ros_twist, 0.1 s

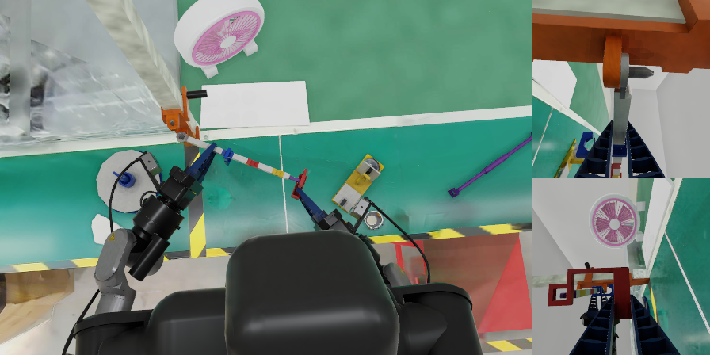R 261 -87 107, 83 56 -2, -3 1 -100, 19. L 365 102 182, 77 -63 -1, 6 6 100, 14. Camera 129 3 1147, 17 -1 -99, -8 -100 0

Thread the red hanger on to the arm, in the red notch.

right_twist: {linear: {x: 0.003, y: 0.013, z: -0.003}, angular: {x: 0.00, y: 0.00, z: 0.00}}
right_gripper: {position: 0.000}
left_twist: {linear: {x: 0.000, y: 0.000, z: 0.000}, angular: {x: 0.00, y: 0.00, z: 0.00}}
left_gripper: {position: 0.000}
